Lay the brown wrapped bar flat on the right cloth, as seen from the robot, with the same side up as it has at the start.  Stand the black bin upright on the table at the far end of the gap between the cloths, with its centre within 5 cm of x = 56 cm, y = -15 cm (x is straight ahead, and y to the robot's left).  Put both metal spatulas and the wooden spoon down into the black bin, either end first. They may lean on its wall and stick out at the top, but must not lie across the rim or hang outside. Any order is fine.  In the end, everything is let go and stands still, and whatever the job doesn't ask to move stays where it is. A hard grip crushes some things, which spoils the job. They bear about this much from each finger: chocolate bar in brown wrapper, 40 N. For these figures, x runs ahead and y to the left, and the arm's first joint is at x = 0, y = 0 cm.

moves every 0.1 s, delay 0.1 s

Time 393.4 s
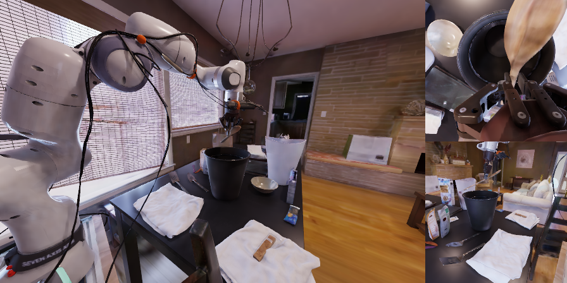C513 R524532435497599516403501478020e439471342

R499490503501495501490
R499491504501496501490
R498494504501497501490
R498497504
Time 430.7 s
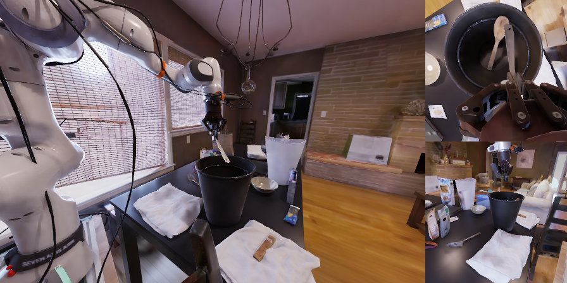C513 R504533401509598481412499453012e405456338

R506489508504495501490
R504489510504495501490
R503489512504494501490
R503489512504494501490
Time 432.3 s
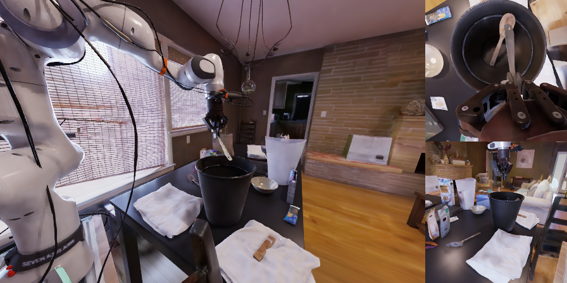C513 R505530403508599485414500449012e406456338

hold
hold
hold
hold
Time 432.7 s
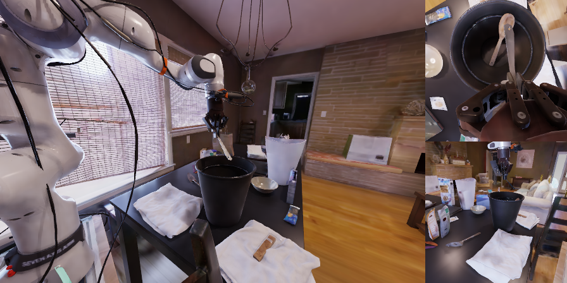C513 R505530403508599485414499449012e407456339

R500515500503501503490
R500529500505501507490
R499543501507501510490
R500552500509500511490
R502556501510499511490
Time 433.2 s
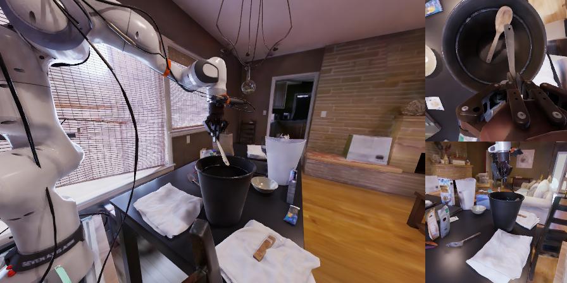C513 R504536403500599488413494451012e410457339

R502544501509498508490
R502543500508498507490
R502543501508499506490
R501547501509499506490
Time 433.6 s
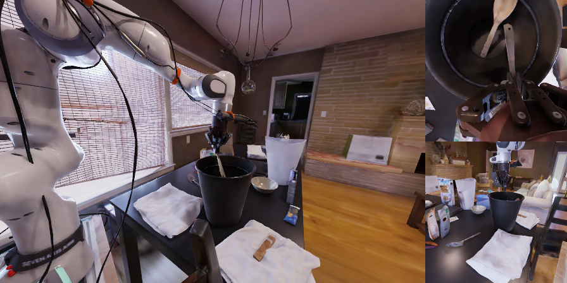C513 R504550404489599495414487450012e416459340

R501539500507499504490
R502541499506499503490
R502543499505499501490
R501548500505499501490
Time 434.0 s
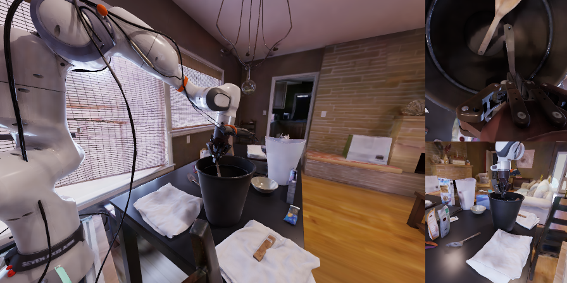C513 R505564404482598499415484450012e422462341

R500540499505499500490
R500541499504499500490
R501542499504499499490
R501545498503499498490
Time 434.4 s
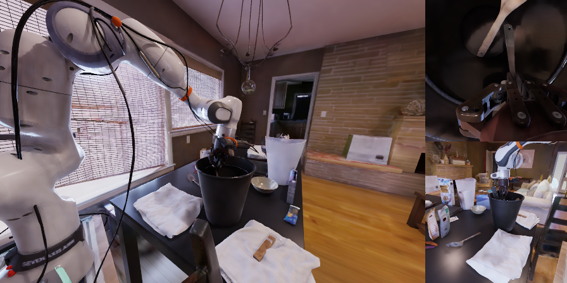C513 R504576404479598501415483450012e427464342

R501539498503499498490
R500536497503498498490
R501531497502498497490
R501527497502498497490
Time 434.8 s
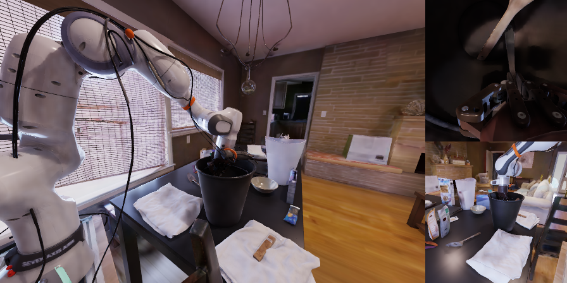C513 R504586405478598502415482450012e431466343

R501523497502498497490
R502520496501498496490
R502516496501498496490
R502514496501498496490
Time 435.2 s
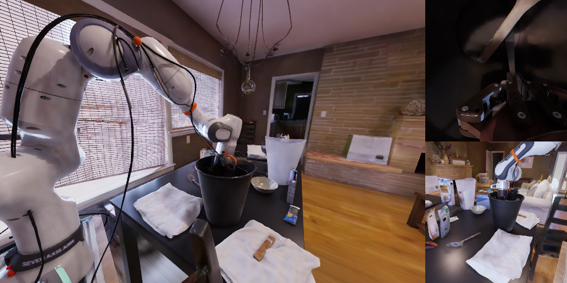C513 R504593405478598503415482450012e434468344

R501513496501498496490
R500513495500498497490
R499515495500497497490
R498515495500498498490
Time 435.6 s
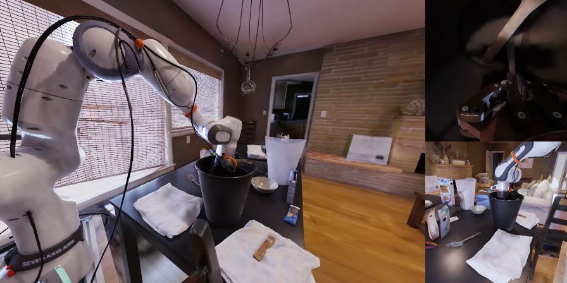C513 R505594405480598503415484450012e434469344

R497514495
R496513495
R495512495
R495511496
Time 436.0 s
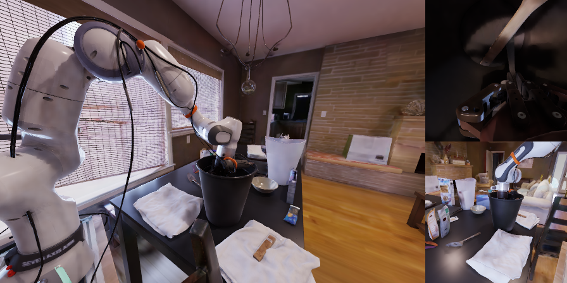C513 R506596405480598503415484450012e435469344

R497508496
R495506496
R494505496
R493504496
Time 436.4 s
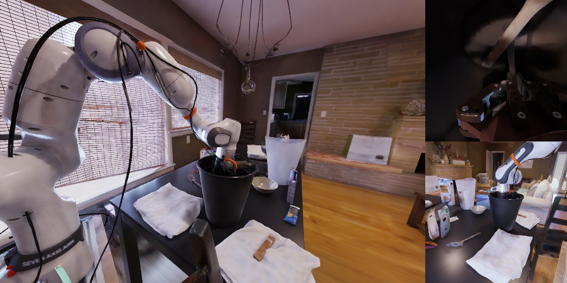C513 R506597405482598504415487449012e435469344

R492503497
R492503497
R492503497
R492503497
R492503497
R492503497
R492503497499499501522
R492503497499499501522
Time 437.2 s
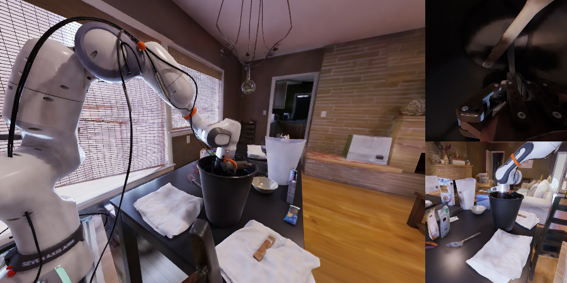C513 R507597405483598504415487449012e435469344

R492503497500499502522
R492503497500500502512
R493503497
R493503497
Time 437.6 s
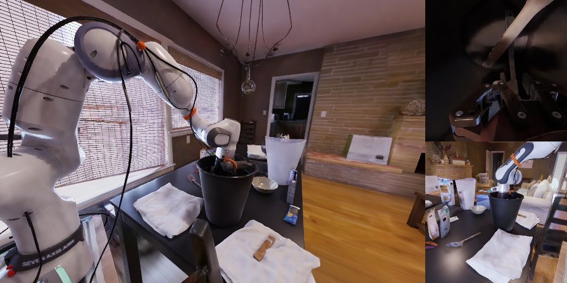C513 R506597405483598503415487448034e435469344

R493503498
R493503497
R493503498
R493503497
R493503497
R493503498
R493503498
R493503498
R493503498
R493503498
R493503498
R493503498
R493503498
R493503498
R493503498
R493503498
R493503498
R493503498
R493503498
R493488497
R492473497
R493449498
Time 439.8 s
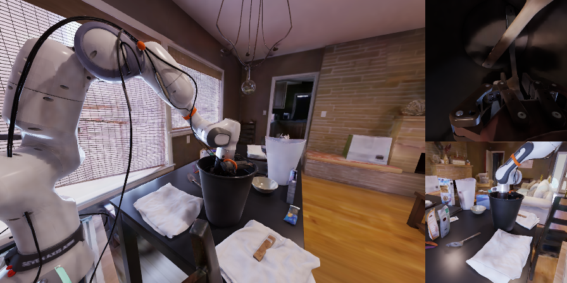C513 R506597404483598503415487448034e434469344

R494426499
R498407501
R499422502
R498421502
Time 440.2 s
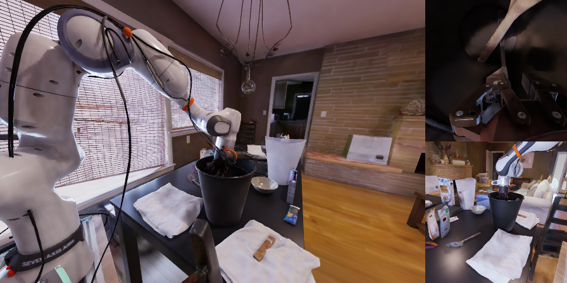C513 R505583403481598502416485449034e429465342

R496422504501500500500
R495415507
R490425520499499498508
R483439530497498496508
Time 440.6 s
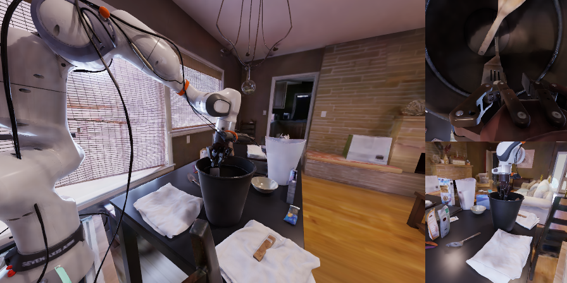C513 R505563404483598501416486448034e421461341

R478454539495498494507
R482469529494500495500
R483480529493500494500
R484487529493500494500
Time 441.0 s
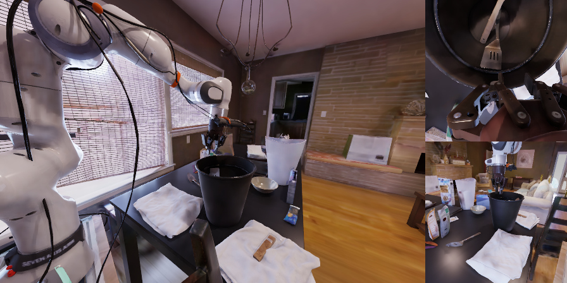C513 R499553414487599498418488444042e417460342

R482490534492500492500
R486491531493501493500
R487496534493501492500
R489500536493501492500
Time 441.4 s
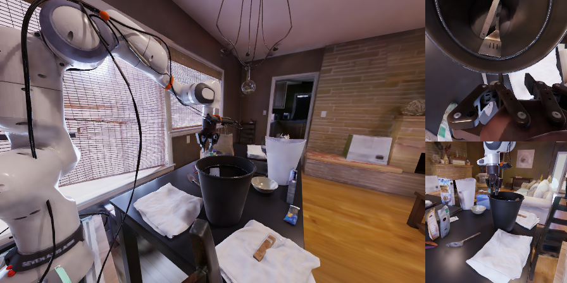C513 R491554424494599490419489442042e416460345

R489504540493500491500
R492502535495501492500
R493506535495501492500
R494510535494501491500
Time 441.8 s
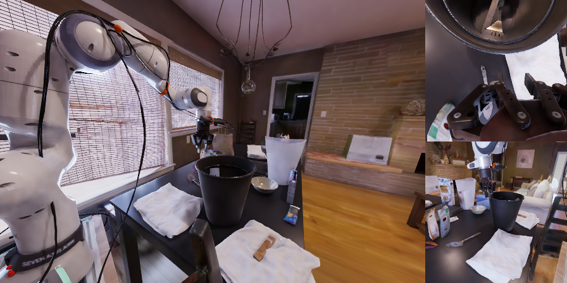C513 R486558432501599483420490440042e417462349

R494514538494500490500
R495511534495501491500
R495514534496501491500
R497516533495501491500
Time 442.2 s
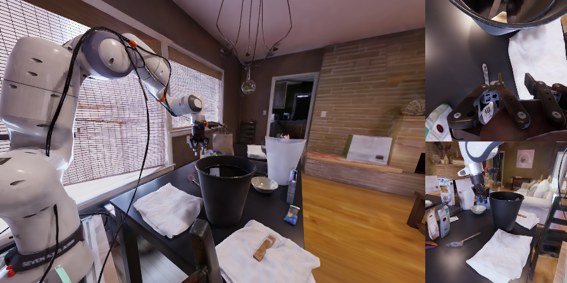C513 R481565440509597476422492438042e420465356

R496520534495501490500
R498515530496501491500
R498517529496501491500
R499519528495501491500
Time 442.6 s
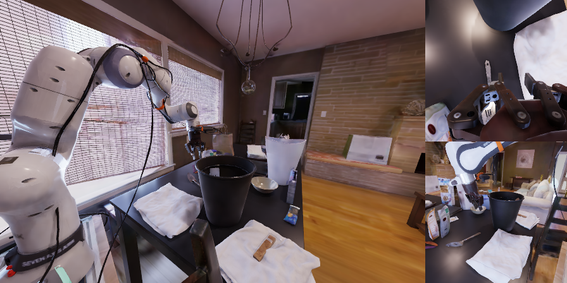C513 R477574447517594471424494435042e422470363

R498523529494502490500
R500517524495503491500
R500519524495503491500
R501520524494502490500
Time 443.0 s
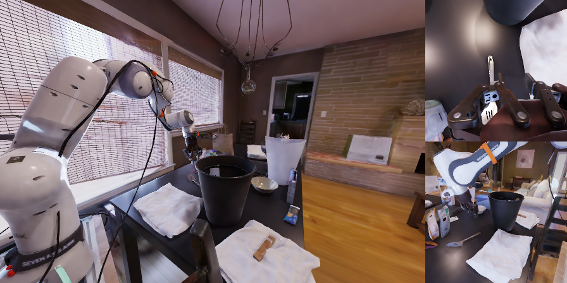C513 R473585454525591466426495433042e424477372

R501524526494502489500
R502518523495503491500
R501520524495503491500
R502521524495502490500
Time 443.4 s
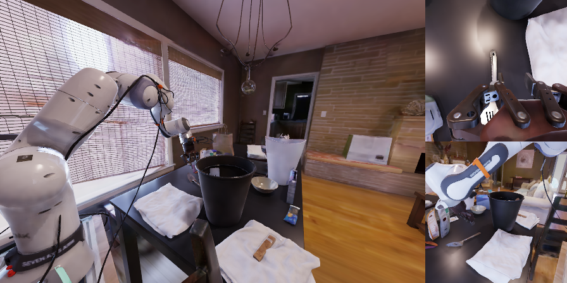C513 R471594459532587462428496430042e424483380

R502523526494502489500
R502518523495503490500
R502516522496503490500
R504512520497504491500
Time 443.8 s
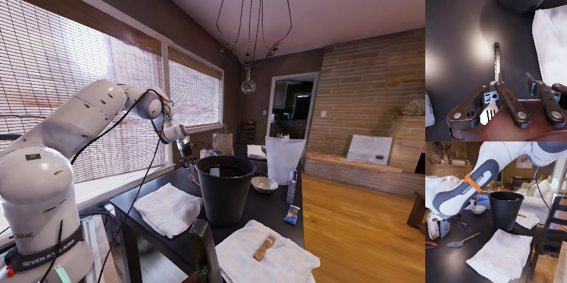C513 R468604464539582458431496428042e423493388

R506508518498504492500
R507505516498504492500
R507501514499504493500
R507499513499504493500
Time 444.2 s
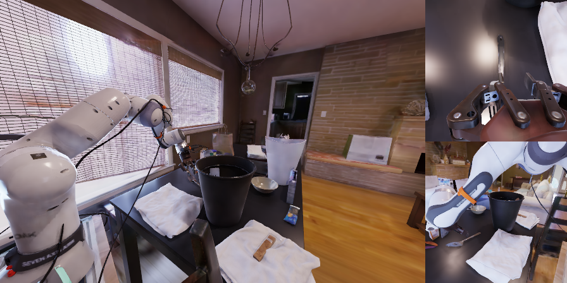C513 R466611468543578455432496427042e421500394

R507497511500505494500
R507496510500505494500
R507495509500505494500
R507495509500505494500
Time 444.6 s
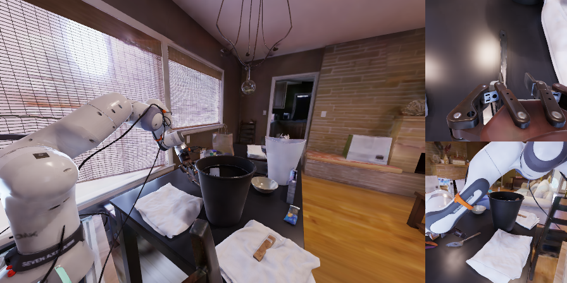C513 R466614470545577454432496427042e420505396

R507494508500505494500
R507492507501505495500
R508489505501505495500
R508488504501505495500
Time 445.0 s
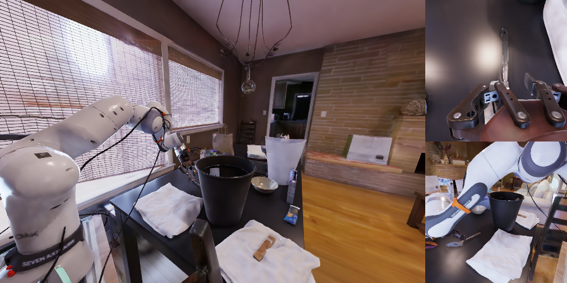C513 R465616471546576454433496426042e419508398

R509487503501505495500
R508487503501505496500
R506489503501504497500
R504493502501503498500
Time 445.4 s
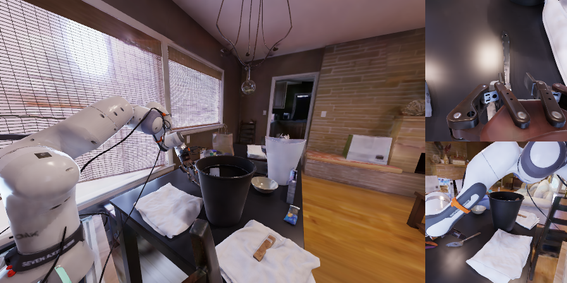C513 R467613471547574453431498428042e419508398

R502498501
hold
R499502500
hold
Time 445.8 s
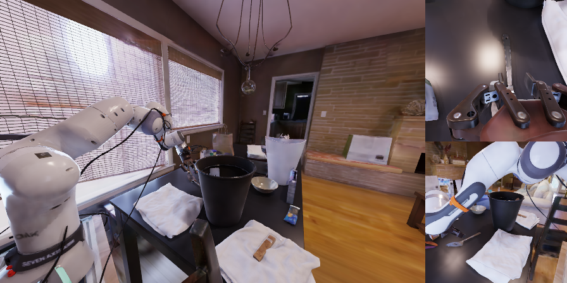C513 R468612472547574452429500430042e419509398

hold
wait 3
R504506495
R508513490
R509521488
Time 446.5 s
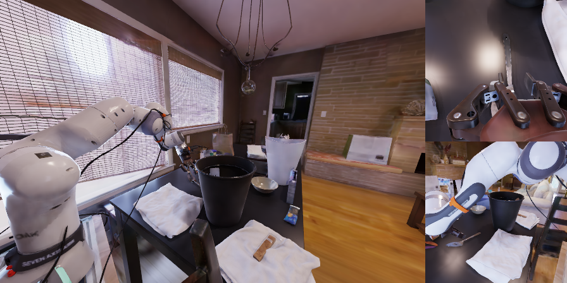C513 R468613472547574452429500429042e419510399

R509525488
R508526491
R506523494
R505519496503499501500
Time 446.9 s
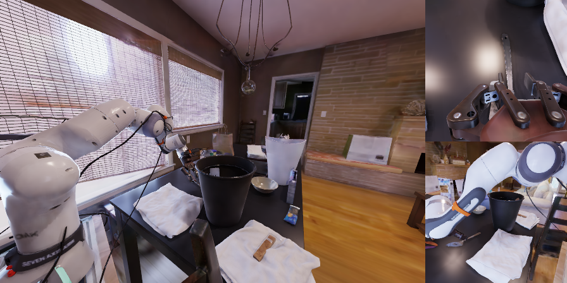C513 R470618469547573450429499430042e420512399

R504516497503499501500
R504512497503499501500
R503512498503499501500
R502512499503499501500
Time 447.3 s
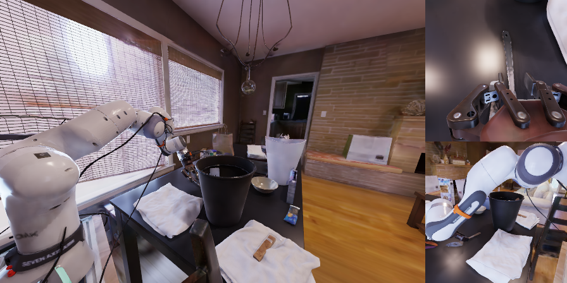C513 R471621468547573450428499430042e421513399

R502512499
R502512499
R502511499
R502510500
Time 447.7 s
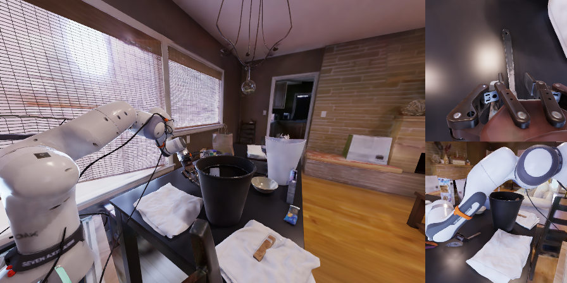C513 R471623468547573450428499430042e421514399

R502508500
R502507500
R502506500
R502506500
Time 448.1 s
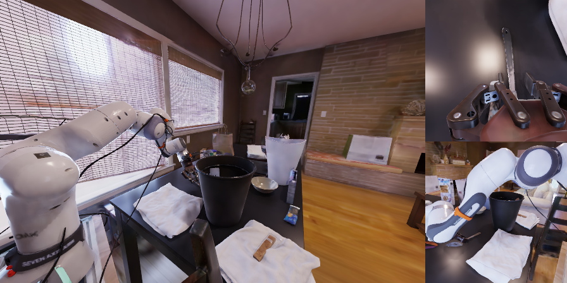C513 R471624468547573451428499430042e421514399

R502505499
R501502498
R500500498500500500460
R499497499500500500460
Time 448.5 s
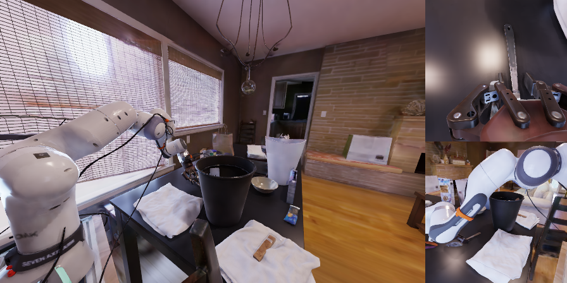C513 R471626468547574452429500430041e422514399

R499496499500500500460
R499496500500500500471
R499496500500500500481
R499497499500500500489
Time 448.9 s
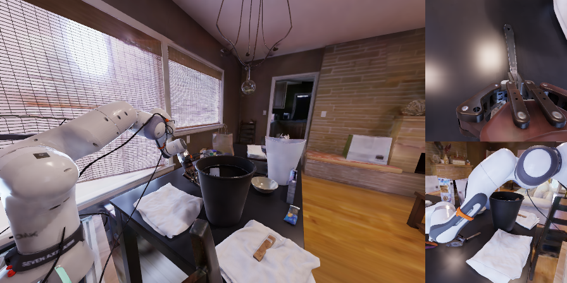C513 R471626468547574452429500430012e422514399

R499498499500500500489
R499499500500500500489
hold
hold
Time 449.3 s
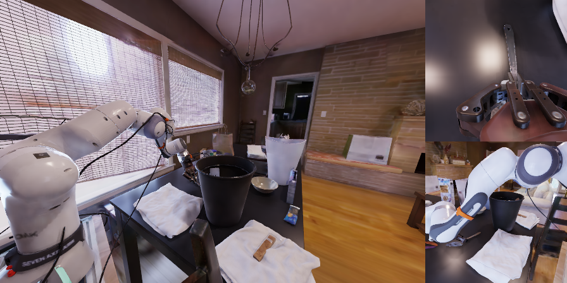C513 R471625468547574452429500430011e422512399

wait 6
R500486500
R500471500
R500448500
R498430497
R496418493
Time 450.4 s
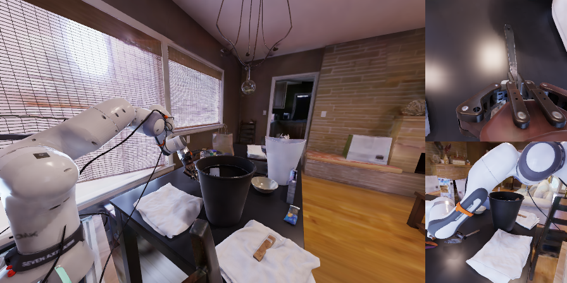C513 R472618470548575454429503430011e421509397

R495414491496499502490
R494414490496499503490
R494417489496499503490
R495419488496500503490
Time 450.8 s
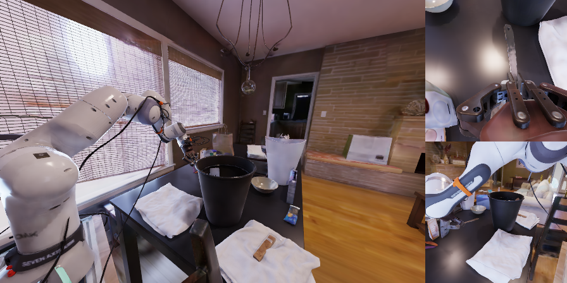C513 R472593470549574455429504430011e418497393

R497421488497500504490
R501423484498502504490
R505424481500504505490
R513428474502509506490
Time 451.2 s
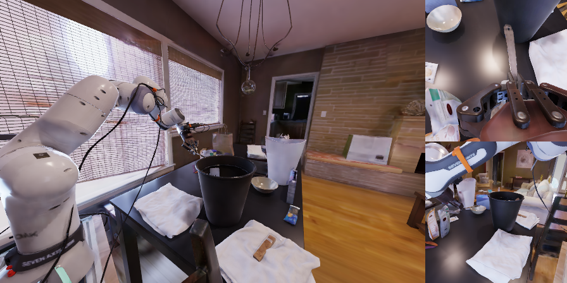C513 R473569468549574454427505431011e416487387

R521431468504512506490
R529441460507516507490
R535449454509518508490
R534463454509518508490
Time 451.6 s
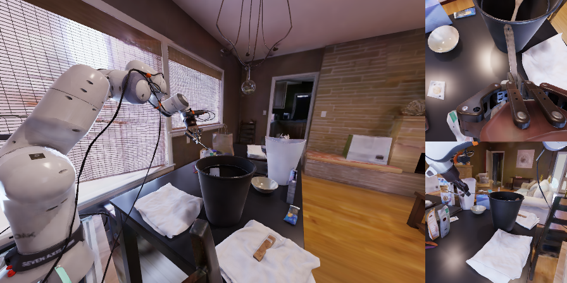C513 R480548459541579454419508442011e417478379

R530474456508517507490
R524483460507515506490
R521489463507515505490
R521492465508515504490
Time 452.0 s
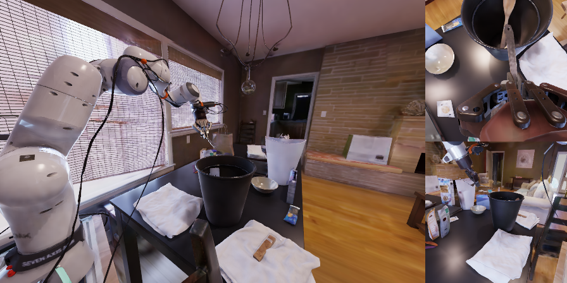C513 R492539445528585455409508459011e420473370

R521494467509515504490
R523494468510515504490
R524494468511515504490
R523494469510515503490
